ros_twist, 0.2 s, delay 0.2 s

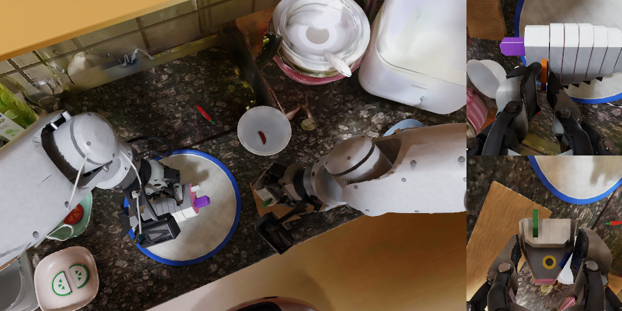R 369 -137 109, 27 40 -88, 80 42 43, 59. L 426 44 137, -20 -40 -90, 10 90 -42, 5. Camera 238 -5 812, 31 -12 -94, -35 -94 0

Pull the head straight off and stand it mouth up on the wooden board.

right_twist: {linear: {x: -0.025, y: -0.074, z: -0.022}, angular: {x: -0.64, y: -0.17, z: 0.32}}
right_gripper: {position: 0.018}
left_twist: {linear: {x: 0.000, y: 0.000, z: 0.000}, angular: {x: -0.01, y: 0.00, z: 0.01}}
left_gripper: {position: 0.000}
